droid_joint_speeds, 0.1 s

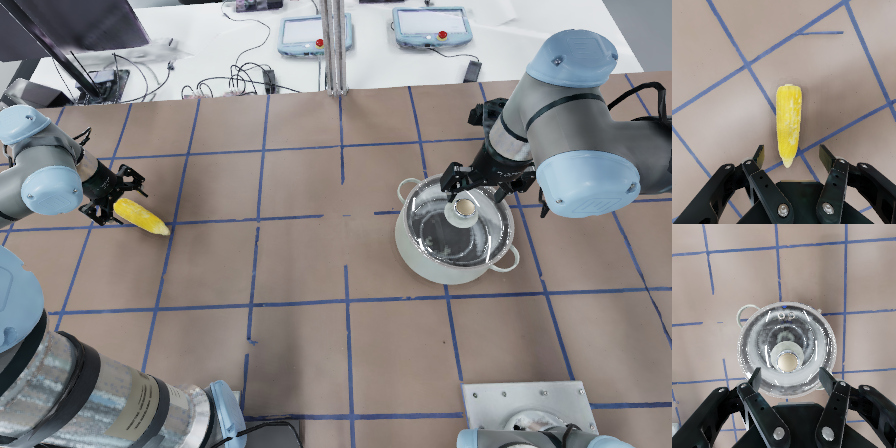R joints 87 -94 109 -106 -90 1, 458 -258 233, 0 0 -100, -6 -100 0, 84. L joints -60 -109 -105 -56 90 -29, 554 542 88, -1 0 -100, 86 -50 0, 85. Camera 160 -6 785, 42 3 -91, -3 -100 -5

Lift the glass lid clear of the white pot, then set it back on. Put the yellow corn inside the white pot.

[0.00, 0.00, 0.00, 0.00, 0.00, 0.00, 0.01, 0.00, 0.01, -0.01, 0.00, 0.00, 0.00, 0.00]
